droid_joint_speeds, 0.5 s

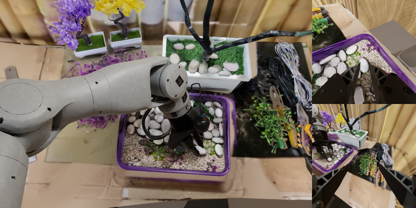R joints -124 -78 153 -120 0 28 82, 255 -409 175, 75 31 -59, 38 -93 0, 82. L joints 18 -85 19 -63 -39 7 -60, 293 -147 40, -46 -41 -79, -78 61 14, 24. Camera 110 -20 827, 38 -1 -92, -2 -100 0

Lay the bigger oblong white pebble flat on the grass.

[0.00, 0.00, 0.00, 0.00, 0.00, 0.00, 0.00, 0.00, -0.05, 0.04, -0.01, -0.08, -0.02, 0.04, 0.00, 0.79]
